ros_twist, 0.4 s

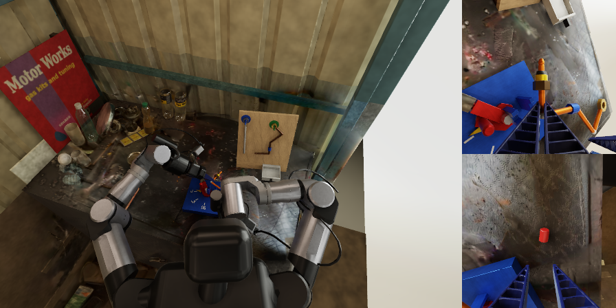R 280 -49 92, 7 1 -100, -85 53 -5, 30. L 479 4 135, 4 -73 -68, -56 -58 59, 7. Camera -115 -40 1040, 63 -4 -78, -6 -100 0

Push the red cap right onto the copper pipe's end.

right_twist: {linear: {x: -0.006, y: -0.003, z: -0.055}, angular: {x: -0.01, y: 0.10, z: -0.17}}
right_gripper: {position: 0.030}
left_twist: {linear: {x: 0.000, y: 0.000, z: 0.000}, angular: {x: 0.00, y: 0.00, z: 0.00}}
left_gripper: {position: 0.000}
